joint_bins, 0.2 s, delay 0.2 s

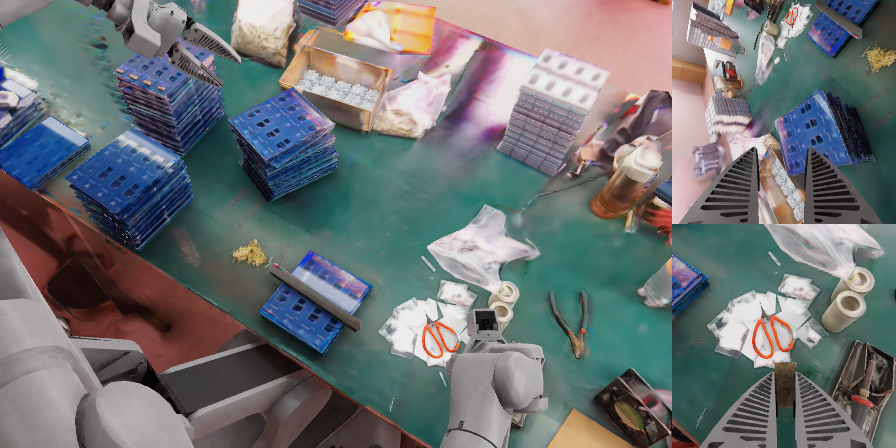R joints -49 -63 -47 -96 27 -51 44, 542 -291 75, 26 31 -92, 78 -63 1, 21. L joints 106 74 -35 -87 -4 -40 -63, 522 409 349, 58 -46 -67, -62 28 -73, 58. Camera 105 -446 1089, 37 45 -81, 77 -64 0

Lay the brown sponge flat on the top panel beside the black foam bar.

127 130 129 121 131 120 122 38 128 128 128 128 128 128 128 127
